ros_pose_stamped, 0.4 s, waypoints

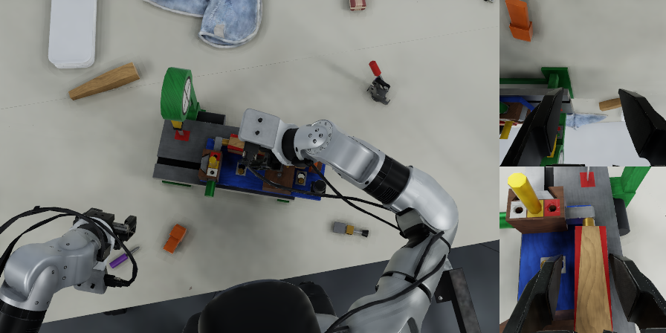R 330 -41 91, 31 64 -70, 90 -43 0, 42. L 258 191 104, 44 -19 -88, 40 92 0, 51. Camera 81 8 926, 25 -5 -97, -21 -98 0
right_pose: {position: {x: 0.3297, y: -0.0409, z: 0.0913}, orientation: {x: -0.782, y: -0.490, z: -0.326, w: 0.207}}
right_gripper: {position: 0.0418}
left_pose: {position: {x: 0.2576, y: 0.1911, z: 0.1042}, orientation: {x: 0.198, y: 0.948, z: -0.050, w: 0.242}}
left_gripper: {position: 0.0512}

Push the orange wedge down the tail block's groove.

right_pose: {position: {x: 0.3262, y: -0.0546, z: 0.1145}, orientation: {x: -0.775, y: -0.487, z: -0.340, w: 0.214}}
right_gripper: {position: 0.0438}
left_pose: {position: {x: 0.2148, y: 0.1282, z: 0.0591}, orientation: {x: 0.321, y: 0.924, z: -0.076, w: 0.196}}
left_gripper: {position: 0.0502}
